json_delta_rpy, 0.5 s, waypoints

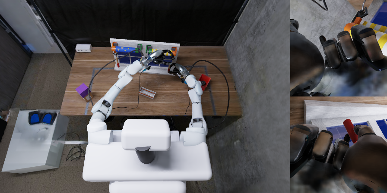R 692 -172 114, 22 73 -65, -95 30 1, 15, tips -19 -149 241, -20 -174 242, -5 -142 145, 20 -138 143, 37 -147 131. L 605 -159 351, -24 -92 -30, 97 -26 3, 51, tips -47 136 233, -47 198 231, -20 155 132, 0 156 130, 15 166 116. Camera -180 -10 1308, 46 2 -89, 2 -100 -2

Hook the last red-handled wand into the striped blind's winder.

{"right": {"position": {"x": 3.4, "y": -0.3, "z": 3.8}, "rotation": {"roll": 0.4, "pitch": -0.4, "yaw": -0.3}, "grip": 0.00, "thumb": {"thumb_x": 0.0, "thumb_y": 0.1, "thumb_z": 0.0}, "index": {"index_x": -0.2, "index_y": -0.6, "index_z": 0.2}, "ring": {"ring_x": 0.1, "ring_y": 0.1, "ring_z": 0.2}}, "left": {"position": {"x": 0.5, "y": 0.2, "z": -2.8}, "rotation": {"roll": 0.3, "pitch": 0.2, "yaw": 0.1}, "grip": 0.57, "thumb": {"thumb_x": 0.1, "thumb_y": 0.5, "thumb_z": -0.1}, "index": {"index_x": 0.3, "index_y": -0.7, "index_z": -0.1}}}
